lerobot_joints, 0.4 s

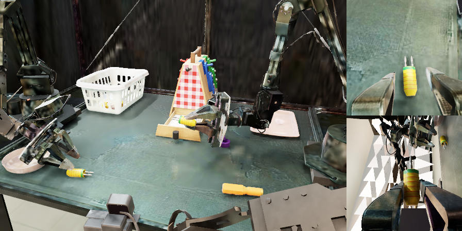R joints -12 29 55 -44 -90 91, -63 -71 117, -53 85 9, 0 10 -99, 19. L joints -65 17 42 79 55 -141, -230 182 48, 19 -79 -59, -97 -24 1, 39. Camera -727 -251 432, 87 29 -40, 32 -95 0
{"right_j1.pos": -12.4, "right_j2.pos": 28.7, "right_j3.pos": 54.8, "right_j4.pos": -44.4, "right_j5.pos": -90.4, "right_j6.pos": 90.7, "right_grip.pos": 31, "left_j1.pos": -65.5, "left_j2.pos": 17.2, "left_j3.pos": 42.0, "left_j4.pos": 79.4, "left_j5.pos": 54.7, "left_j6.pos": -141.4, "left_grip.pos": 62}

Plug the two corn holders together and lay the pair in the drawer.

{"right_j1.pos": -12.4, "right_j2.pos": 28.7, "right_j3.pos": 54.8, "right_j4.pos": -44.4, "right_j5.pos": -90.4, "right_j6.pos": 90.7, "right_grip.pos": 0, "left_j1.pos": -65.5, "left_j2.pos": 20.6, "left_j3.pos": 42.3, "left_j4.pos": 82.3, "left_j5.pos": 53.9, "left_j6.pos": -146.3, "left_grip.pos": 61}
